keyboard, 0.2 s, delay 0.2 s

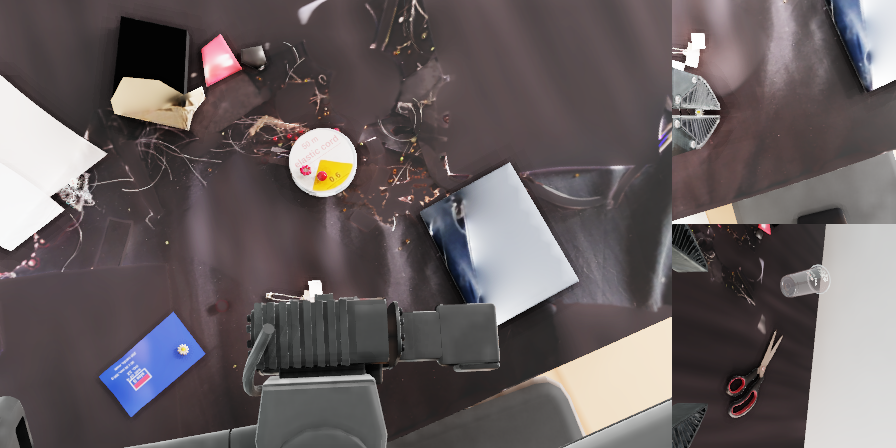R 290 635 309, -47 59 65, 82 2 58, 108. L -8 836 55, 0 100 -1, 4 -1 -100, 8. Camera 850, 0 98 21, 100 0 0

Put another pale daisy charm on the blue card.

L> r13 w1 x2
